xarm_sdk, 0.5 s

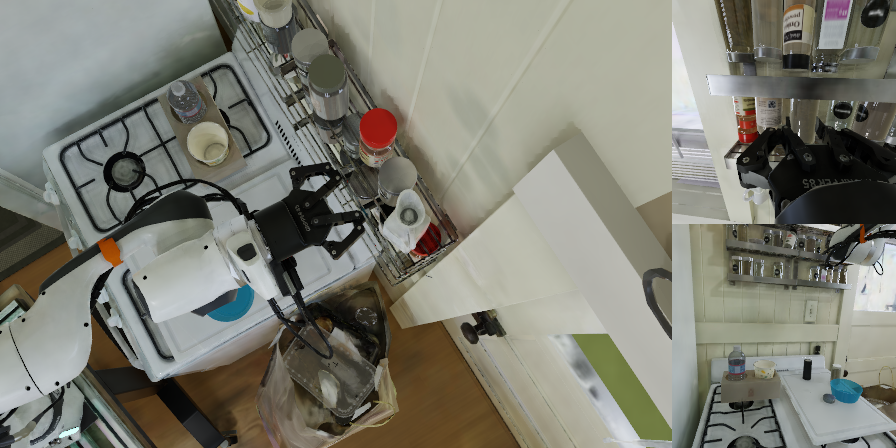R 754 -196 680, 97 -26 1, 26 97 -2, 44. Camera 582 -327 1650, 10 12 -99, 75 -67 -1
arm.set_servo_cartesian([753.9, -196.4, 680.1, -62.5, 88.8, -77.4])
arm.set_gripper_position(428)

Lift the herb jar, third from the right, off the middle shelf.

arm.set_servo_cartesian([752.8, -191.7, 663.1, -184.3, 89.7, -198.7])
arm.set_gripper_position(567)
